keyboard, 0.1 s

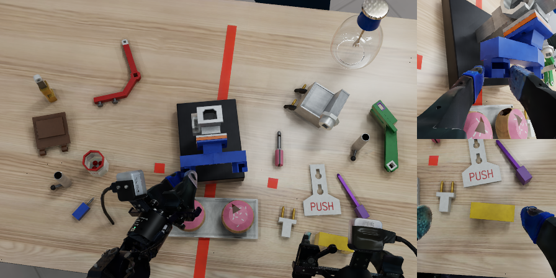R 209 807 99, 0 75 66, 99 10 -12, 90. L -39 814 211, 45 32 83, 72 -69 -12, 26. Camera 895, 0 95 32, 100 0 0

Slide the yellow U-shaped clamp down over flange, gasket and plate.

R> d2 f8 s5 k2 e1 l1 L> x14
